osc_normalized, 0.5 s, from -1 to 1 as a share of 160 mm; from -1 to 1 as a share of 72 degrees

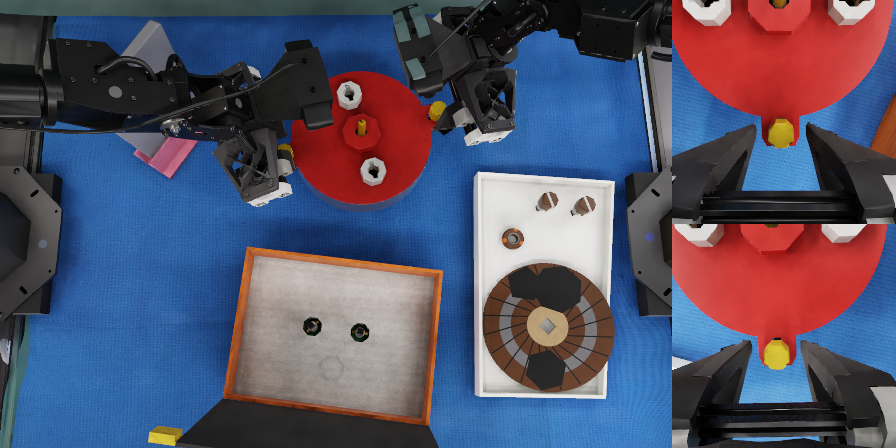R 153 -114 109, -10 36 -93, 96 27 0, 37. L 99 70 109, 10 -37 -92, -96 -27 0, 37. Camera -141 -7 792, 21 2 -98, 1 -100 -2

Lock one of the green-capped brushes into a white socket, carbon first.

[-0.055, -0.029, 0.238, 0.064, -0.036, -0.044, -0.11, -0.115, 0.029, 0.209, 0.014, 0.023, 0.033, -0.11]
